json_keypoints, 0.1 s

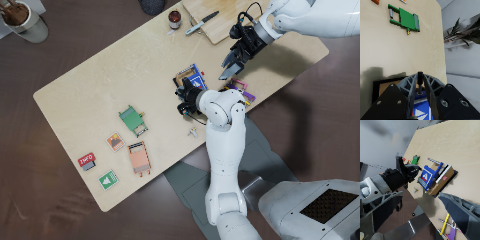R 468 -70 208, -3 71 -70, 53 -59 -62, 78. L 508 88 113, 62 25 -74, 77 -3 63, 11. Camera 304 207 903, 14 -9 -99, -52 -85 0
{"right": {"points": [471.4, -155.4, 292.3, 442.3, -41.0, 238.5, 494.0, -98.5, 177.9]}, "left": {"points": [434.0, 57.6, 202.5, 520.5, 87.4, 123.2, 496.3, 88.2, 103.3]}}

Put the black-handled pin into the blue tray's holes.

{"right": {"points": [471.4, -155.3, 292.3, 442.2, -40.9, 238.6, 494.1, -98.7, 177.8]}, "left": {"points": [433.3, 57.8, 202.0, 524.7, 87.3, 126.9, 491.9, 88.4, 99.5]}}
